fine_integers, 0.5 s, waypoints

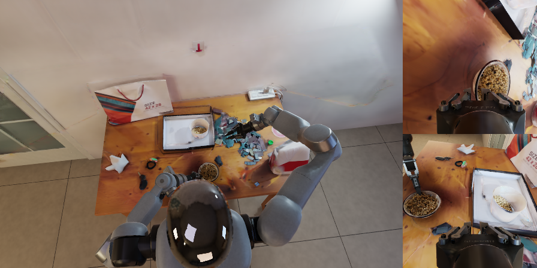R 541 -190 133, 6 75 -66, 100 1 10, 18. L 356 -21 37, 31 -54 -78, 39 -67 63, 21. Camera -86 -8 1303, 49 -3 -87, -11 -99 -3
54084,-19017,13274,-16970,-17895,-8713,1757,35631,-2113,3655,23916,6448,2237,2090

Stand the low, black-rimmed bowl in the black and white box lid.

54088,-19004,13291,-17088,-17779,-8720,1794,35713,-2145,3611,23921,6268,2377,0
